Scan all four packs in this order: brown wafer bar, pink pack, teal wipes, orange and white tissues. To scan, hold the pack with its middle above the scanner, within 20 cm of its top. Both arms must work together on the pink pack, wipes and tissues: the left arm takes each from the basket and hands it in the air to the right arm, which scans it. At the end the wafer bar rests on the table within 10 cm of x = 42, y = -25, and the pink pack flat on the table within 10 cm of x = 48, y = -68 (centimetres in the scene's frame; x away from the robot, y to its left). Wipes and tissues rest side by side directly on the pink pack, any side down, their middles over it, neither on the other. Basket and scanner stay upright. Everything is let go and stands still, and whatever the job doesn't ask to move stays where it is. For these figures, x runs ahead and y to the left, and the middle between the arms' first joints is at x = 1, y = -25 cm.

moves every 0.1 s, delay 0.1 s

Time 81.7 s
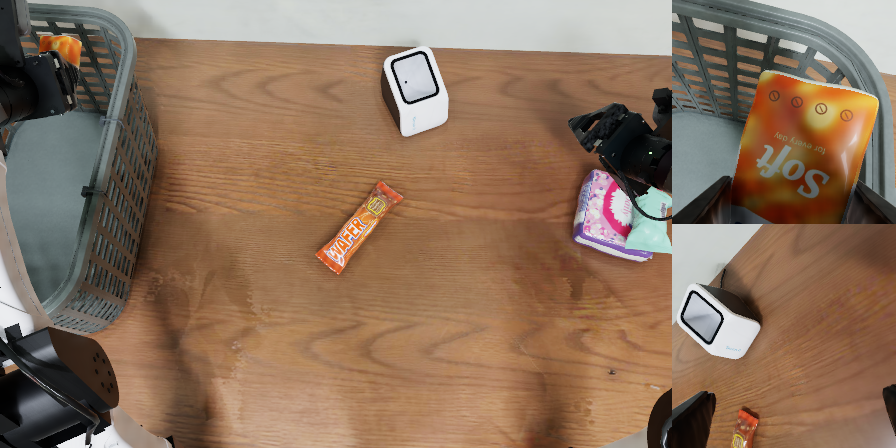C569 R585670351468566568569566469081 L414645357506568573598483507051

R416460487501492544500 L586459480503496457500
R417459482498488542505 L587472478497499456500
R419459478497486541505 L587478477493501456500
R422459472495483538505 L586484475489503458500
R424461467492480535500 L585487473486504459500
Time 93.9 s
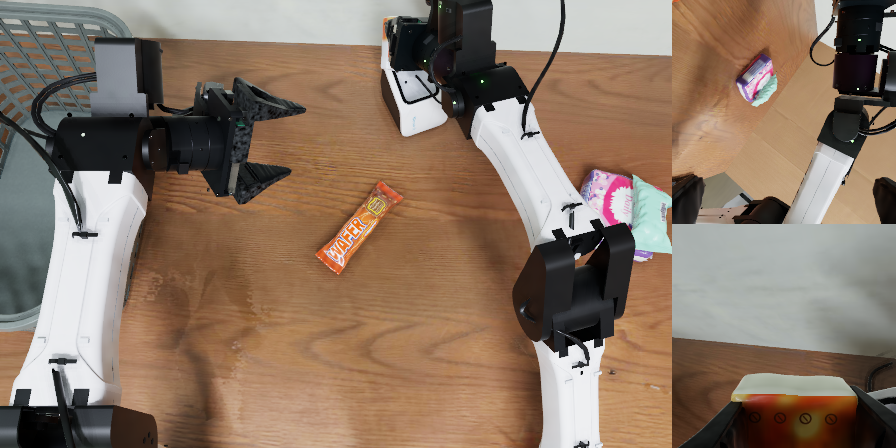C569 R523668397464547580593526526044 L487641331584546528525420554078

R519504517507502480500 L500491498503501499500
R516502514506502485500 L500493498
R513501510504502490500 L500493498
R510501508503501493500 L500494498
R508501507502501495500 L500494498
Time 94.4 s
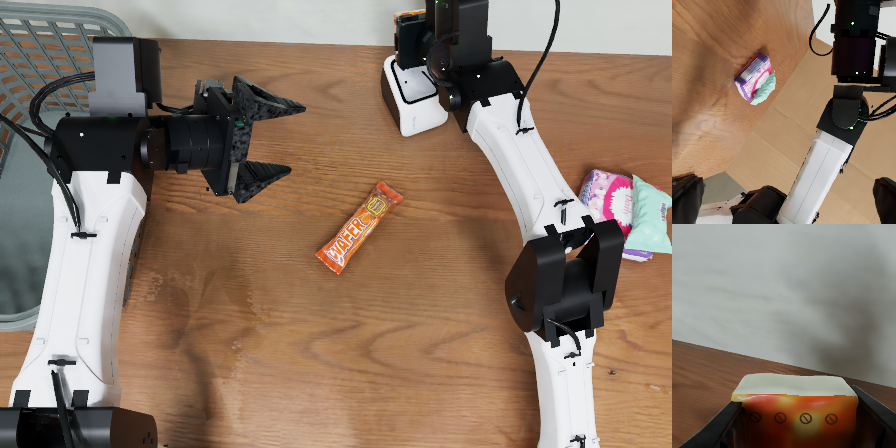C569 R527670401474548584596506527044 L487640331585545528525419553078

R507501506501501497500 L500494498
R507501506 L500494498
R507501506 L500494498
R506501506 L500495498
R506502506 L500497499
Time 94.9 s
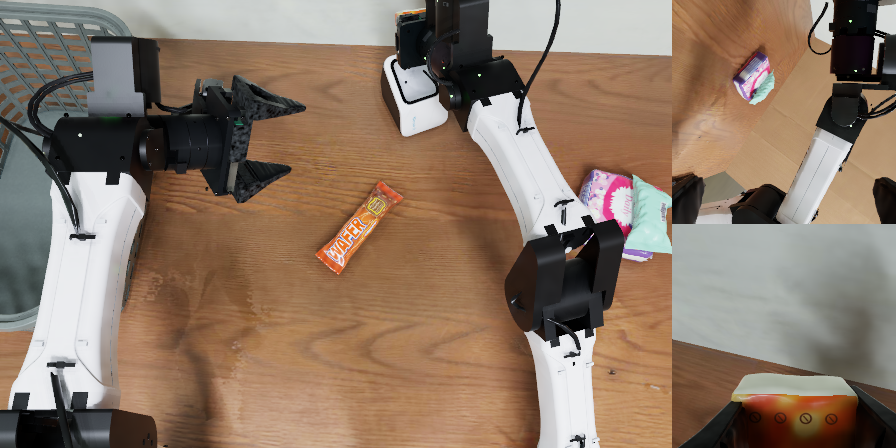C569 R527670401474548584596504527044 L487639331585544528525419552078

R506502506 L500499499
R506502506
R516504501498503497500
R526506496494504497500
R545509486489506496500
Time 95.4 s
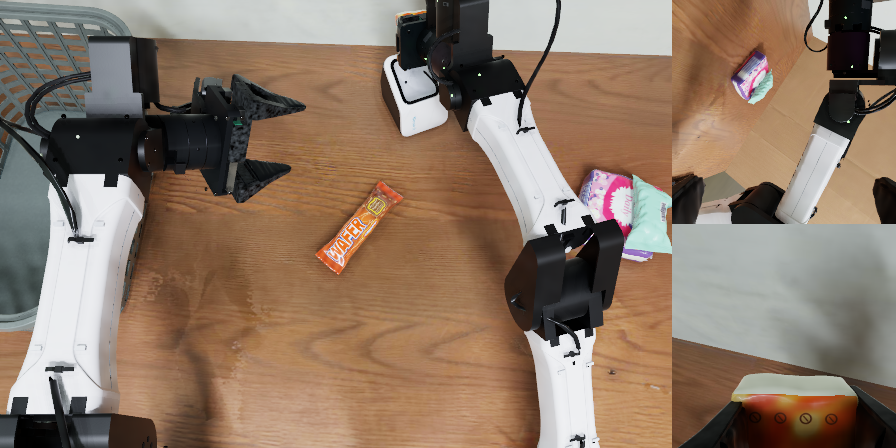C569 R528671401475551583596504526044 L487639331585544529525418552078

R559507477485508495500
R570499468484510496500
R572485465487511497500
R572480461488511498500
R570484459488512499500
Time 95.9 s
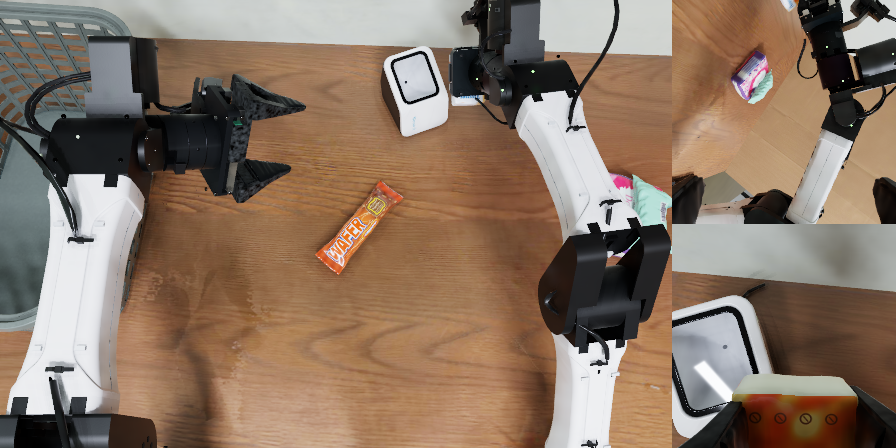C569 R550683390487573568599504514044 L487639331585544529525418551078

R569491456487512500500
R568497455486513500500
R567497453487514501500
R566496453488515501500
R563494452489515501500
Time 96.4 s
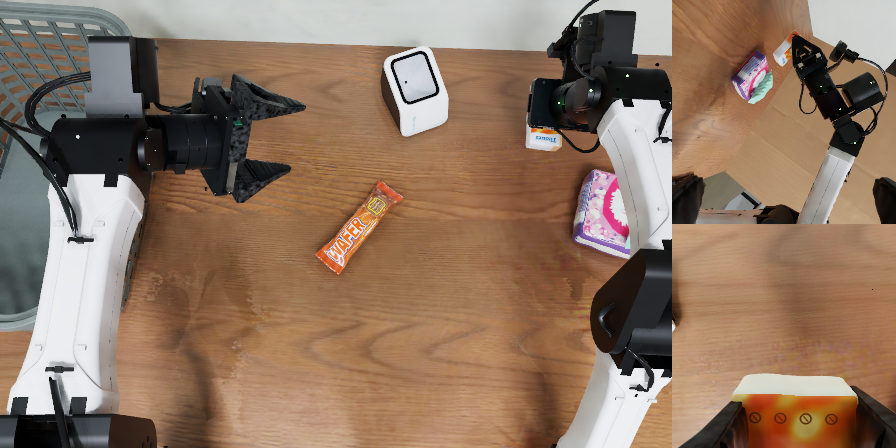C569 R582685368500589546600504491044 L487639331585544529525418551078

R561494452490516501500
R555494456492515501500
R549495460494514500500
R537499469496511500500
R527504476497509499500
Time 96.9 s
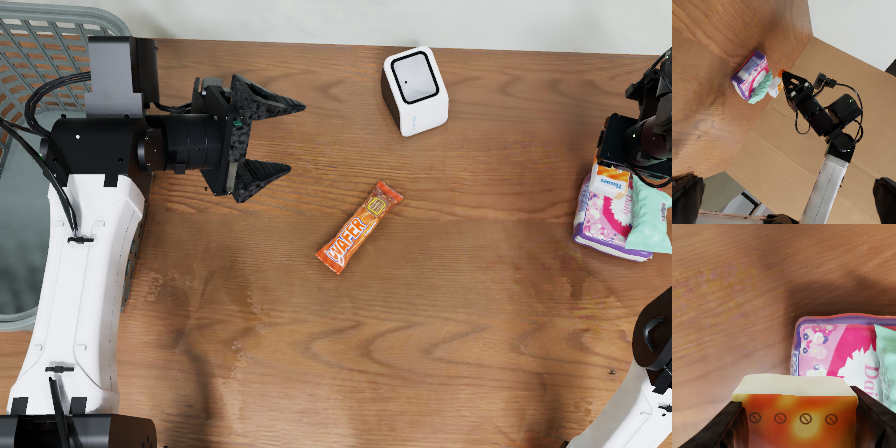C569 R606688349506595530596504471044 L487639331585544529525418551078

R515506485499505499500
R508506492501503499500
R504498497502502499500
R504491498503502499500
R504488500503502498500
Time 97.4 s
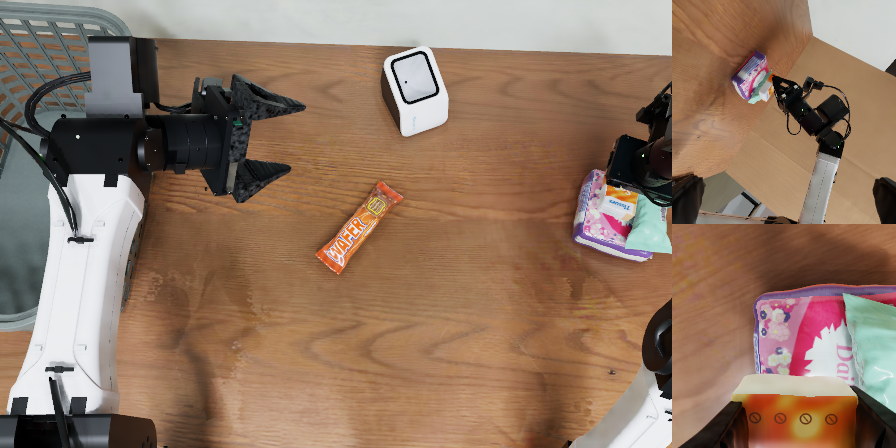C569 R610694344506597525594503466044 L487639331585544529525418551078

R504488500503502498500
R504487500503502498500
R504487500503502498500
R504488500503501498500
R504488500503501499500
R504488500503501499500
R504487500503501498500
R504487500503501498500
R504488500503501499500
R504488500503501499500
R504487500503501498500
R504487500503501498500
R504488500503501499500
R504487500503501499500
R504488500503501499500
R504487500503501498500
R504488500503501499500
R504487500503501499500
R504488500503501499500
R504487500503501498500
R504488500503501499500
R504487500503501499500
R505494500504504498500
R507501499505507498500
R507516496503510498500
R507528494500511499500
R506526494500509499500
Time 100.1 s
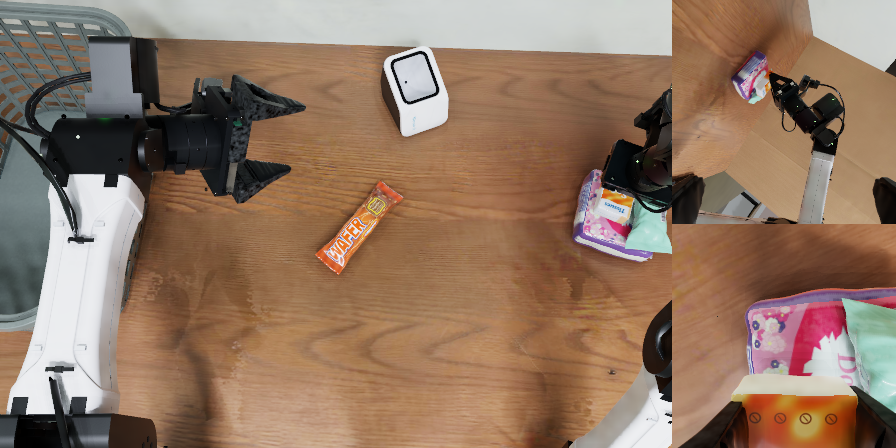C569 R611699344509596528592503462044 L487639331585544529525418552078

R505522496500507499500
R504518496499504499500
R504516497499503499500
R503512498
R503510497
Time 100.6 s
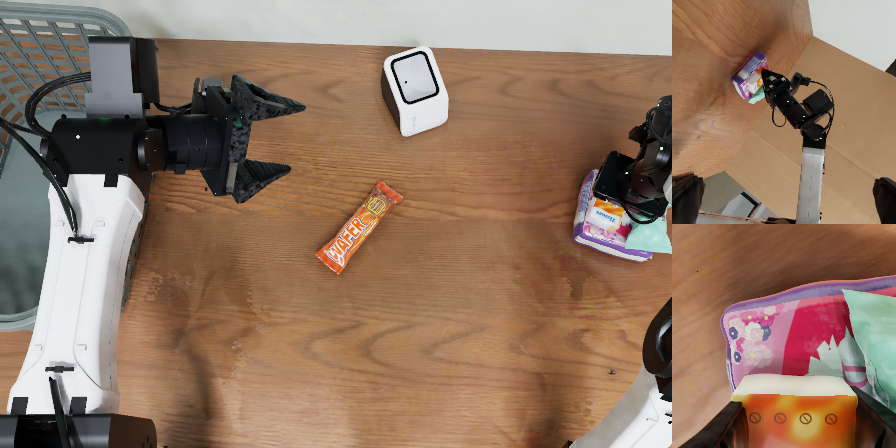C569 R611705344511595529590503457044 L487639331585544529525418552078

R501507498
R499506499498500500500
R499506499
R500506499
R500506499
R501506499
R501506499
R501505499
R501505499
R501505499
R501505499
R501505499
R501505499
R501505499
R501504499
R502493503502501499514
R503481507504500498512
R502472505504501499507
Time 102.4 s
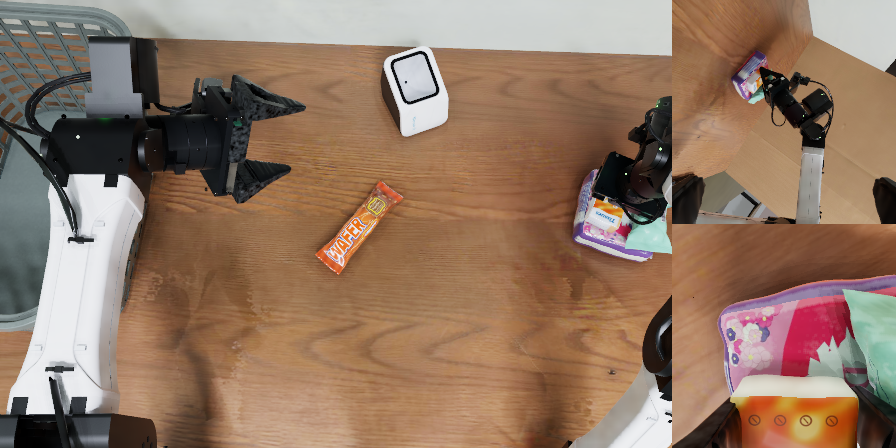C569 R611706344511595528590502456052 L487639331585544529525418552078

R502463504505501499500
R501451504506500498500
R500439503506500498500
R500433505508500497500
R501432507511501497500
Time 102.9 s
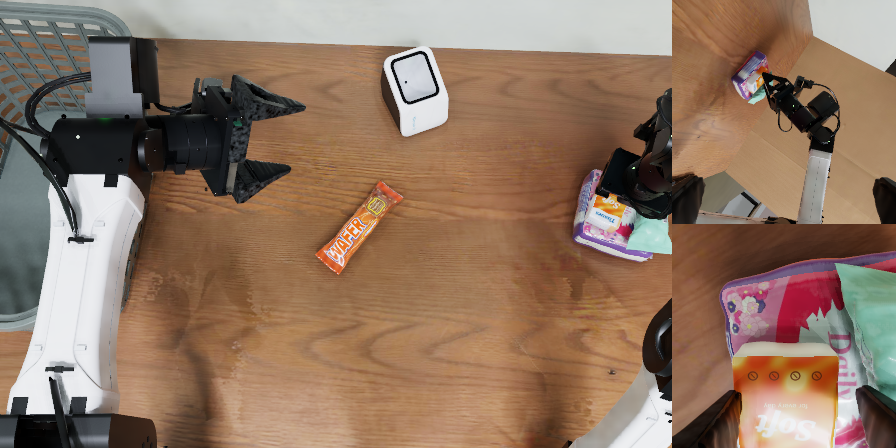C569 R611699341510597522590501456055 L487639331585544529525418552078

R501450504508500498500
R499467501505500499500
R499476501505500499500
R500478503506500499500
R500477504506500499500
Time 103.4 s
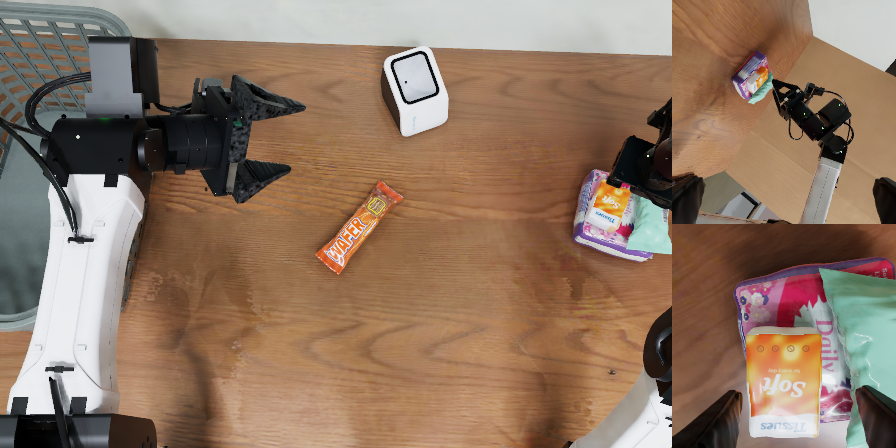C569 R611692341510597522590501456055 L487639331585544529525418552078

R500478504506500499500
R500477505506500499500
R500477505507500499500
R500478505507500499500
R500479505507500499500
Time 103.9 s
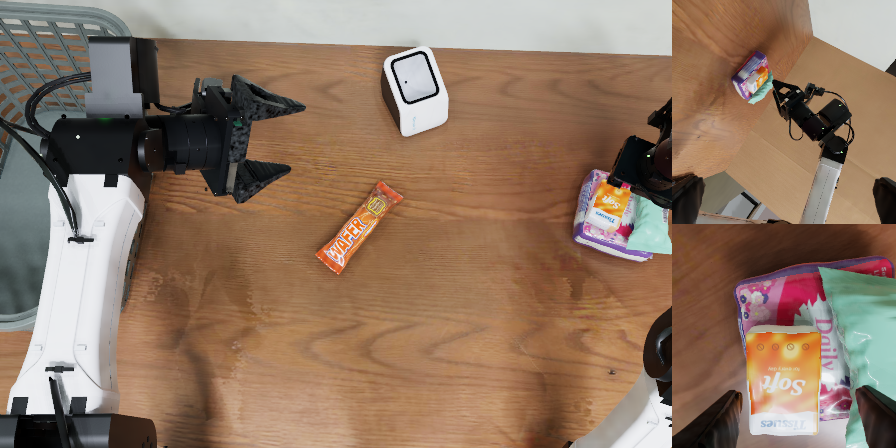C569 R611691340510597522590501456055 L487639331585544529525418552078

R500479505506500499500
R499479505506500499500
R500479505507500499500
R500479505507500499500
R500479505506500499500
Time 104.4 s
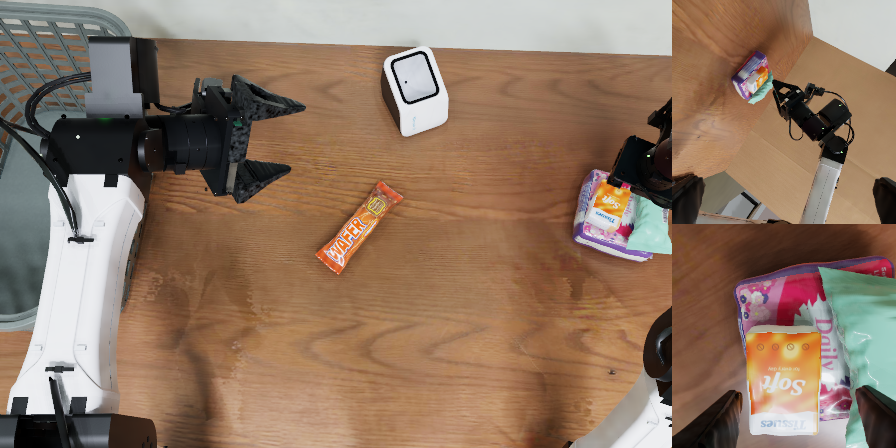C569 R611691340510597522590501456055 L487639331585544529525418552078

R499479505506500499500
R500479505507500499500
R500479505507500499500
R500479505506500499500
R500479505506500499500
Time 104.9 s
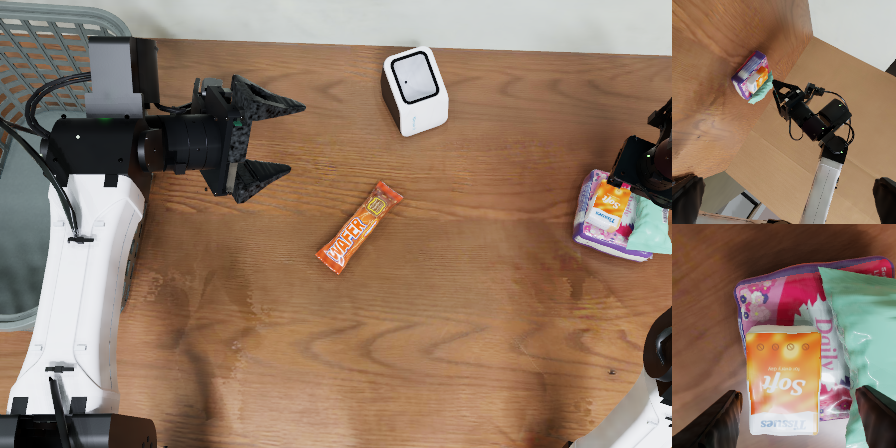C569 R611691340510597522590501456055 L487639331585544529525418552078

R500479505507500499500
R500479505507500499500
R500479505506500499500
R499479505506500499500
R499479505507500499500
R500479505507500499500
R500479505506500499500
R500479505506500499500
R500479505507500499500
R500479505506500499500
R500479505506500499500
R500479505507500499500
R500479505506500499500
R500479504506500499500
R500479505506500499500
R500479505506500499500
R500479505506500499500
done
